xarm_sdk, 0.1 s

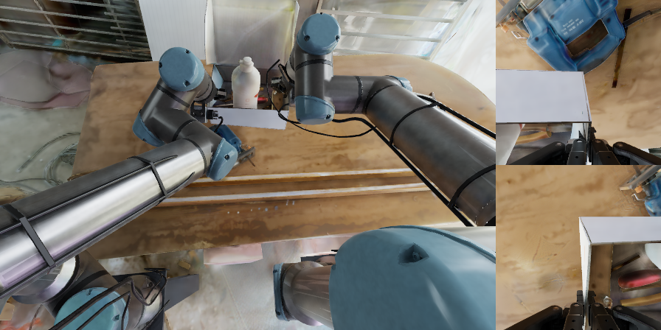R 568 -206 208, 37 -6 -93, 17 99 1, 7. L 574 47 200, 52 -8 -85, 14 99 -1, 5. Camera 78 -9 766, 40 -7 -91, -9 -100 4
right.set_servo_cartesian([568.3, -205.9, 208.1, 179.6, 22.0, 170.3])
right.set_gripper_position(67)
left.set_servo_cartesian([573.9, 47.2, 200.2, -179.5, 31.9, 172.2])
left.set_gripper_position(45)

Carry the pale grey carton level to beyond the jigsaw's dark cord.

right.set_servo_cartesian([570.6, -181.8, 206.1, 179.7, 21.7, 170.8])
right.set_gripper_position(0)
left.set_servo_cartesian([573.9, 72.2, 200.2, -179.6, 31.9, 172.9])
left.set_gripper_position(4)
